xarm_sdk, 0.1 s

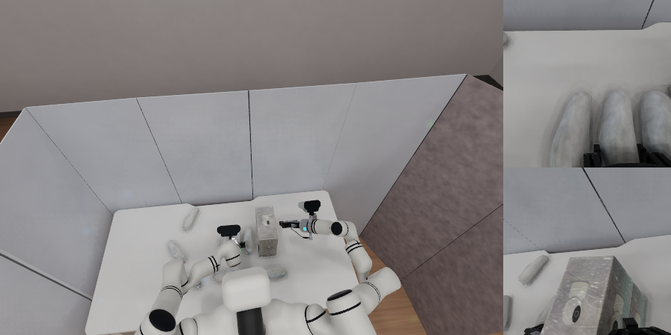R 450 -169 165, 47 56 -68, 31 -83 -47, 0. L 429 49 33, 49 -1 -87, -2 -100 0, 49. Camera -115 -5 1291, 63 -4 -78, -9 -100 -2
right.set_servo_cartesian([450.2, -169.3, 165.0, -145.2, -34.1, -0.9])
right.set_gripper_position(0)
left.set_servo_cartesian([428.7, 49.3, 33.1, -179.9, -29.6, -1.3])
left.set_gripper_position(673)

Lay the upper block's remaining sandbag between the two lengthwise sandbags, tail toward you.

right.set_servo_cartesian([450.3, -169.3, 165.1, -145.2, -34.0, -0.9])
left.set_servo_cartesian([430.3, 50.7, 34.1, -180.0, -29.7, -1.1])
left.set_gripper_position(671)
